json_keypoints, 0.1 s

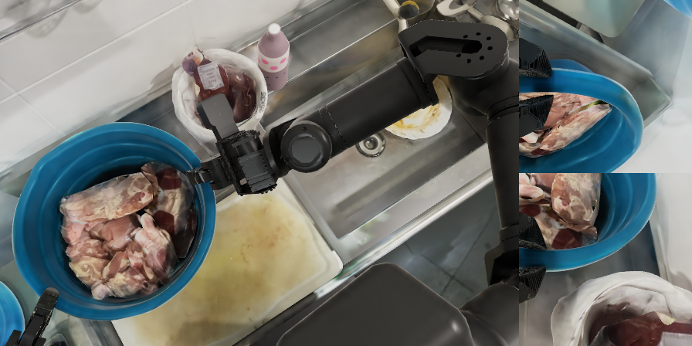R 469 5 403, 42 28 -86, 0 -95 -31, 19. L 412 371 404, 61 -41 -68, 27 -70 66, 19. Camera 171 54 1357, 23 -15 -96, -55 -84 0
{"right": {"points": [418.2, -29.0, 506.5, 468.7, 23.5, 409.2, 468.8, -13.2, 397.1]}, "left": {"points": [338.9, 420.2, 485.4, 417.5, 358.0, 416.6, 406.9, 385.0, 391.0]}}

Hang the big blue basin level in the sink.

{"right": {"points": [417.0, -28.8, 537.7, 469.4, 16.0, 439.0, 469.5, -2.9, 432.5]}, "left": {"points": [339.1, 424.5, 517.5, 417.3, 369.4, 444.5, 412.2, 383.4, 431.1]}}
